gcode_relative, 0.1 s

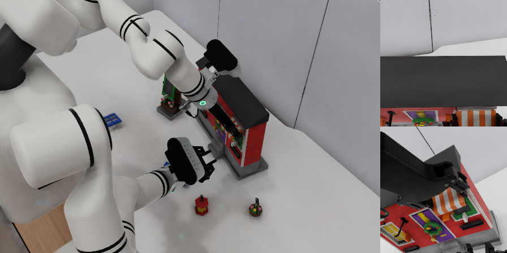R 344 -112 142, 86 21 -46, -5 -87 -50, 22. L 423 -99 193, 50 -10 -86, -20 -98 0, 54. Camera -104 -627 989, 41 54 -73, 80 -60 0

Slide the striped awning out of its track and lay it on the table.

T1 G91 G1 X0.0 Y0.0 Z0.0 A0.0 B0.0 C0.0 S21.8
T2 G91 G1 X2.2 Y9.6 Z0.3 A0.4 B1.0 C0.0 S51.9
